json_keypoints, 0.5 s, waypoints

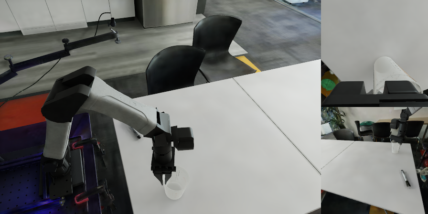R 331 -167 94, 6 -9 -99, 90 -42 9, 6. Camera 211 -426 773, 25 64 -73, 94 -34 2
{"arm": {"points": [324.5, -156.3, 213.8, 319.4, -161.1, 93.3, 343.3, -172.2, 95.6]}}

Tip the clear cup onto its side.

{"arm": {"points": [311.2, -158.0, 257.1, 319.4, -139.0, 138.3, 339.8, -149.2, 140.3]}}
